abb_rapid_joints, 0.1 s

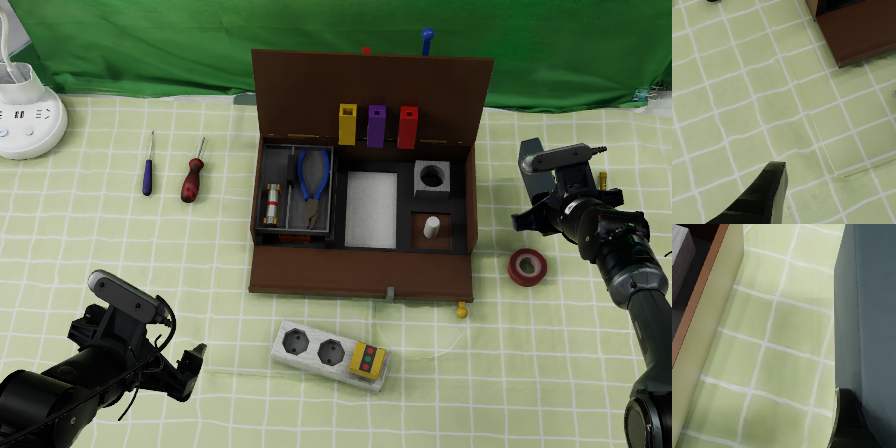R joints 4 109 -75 7 24 -20, 492 -259 108, 58 7 -81, 29 -95 12, 27. L joints -17 52 -46 -5 52 10, 229 224 213, 54 -23 -81, -38 -92 1, 92. Camera 11 9 1027, 42 3 -91, 7 -100 0
T_ROB_R: MoveAbsJ [3.5,108.7,-75.1,7.2,23.6,-20.4], vmax, fine, tool0;
T_ROB_R: g_MoveTo 27.0;
T_ROB_L: MoveAbsJ [-16.7,51.9,-46.0,-4.7,51.9,10.0], vmax, fine, tool0;
T_ROB_L: g_MoveTo 92.0;

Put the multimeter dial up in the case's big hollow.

T_ROB_R: MoveAbsJ [6.8,102.9,-69.4,2.2,18.8,-21.1], vmax, fine, tool0;
T_ROB_R: g_MoveTo 15.8;
T_ROB_L: MoveAbsJ [-26.1,52.9,-50.3,-2.0,54.5,7.8], vmax, fine, tool0;
T_ROB_L: g_MoveTo 92.5;
